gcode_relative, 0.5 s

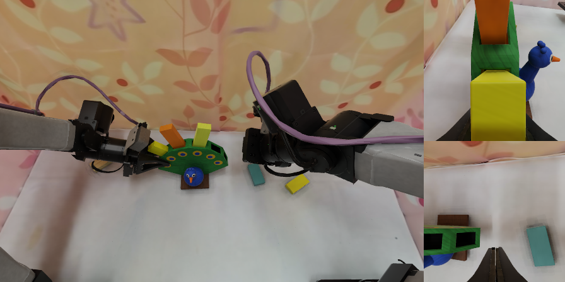R 297 -89 129, 43 30 -85, 1 -95 -32, 0. L 300 118 84, -2 -94 -33, -100 -1 10, 27. Camera 53 3 574, 52 -1 -86, -1 -100 0

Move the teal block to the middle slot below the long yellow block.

T1 G91 G1 X6.7 Y-25.6 Z-9.6 A-10.6 B-19.8 C6.6 S40.0
T2 G91 G1 X0.0 Y0.0 Z0.0 A0.0 B0.0 C0.0 S0.0
